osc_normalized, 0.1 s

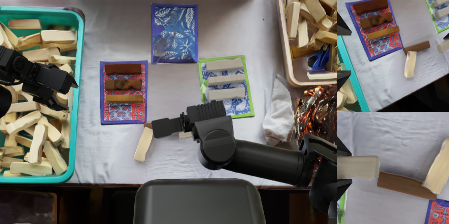R 300 -52 79, -2 -1 -100, 98 20 -2, 32. L 373 296 194, -15 -41 -90, -94 34 0, 54. Camera 146 33 1171, 19 0 -98, 0 -100 0

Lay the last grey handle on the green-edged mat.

[0.099, -0.140, 0.017, 0.000, 0.005, -0.045, 1.00, 0.000, 0.000, 0.000, 0.000, 0.000, 0.000, -0.03]
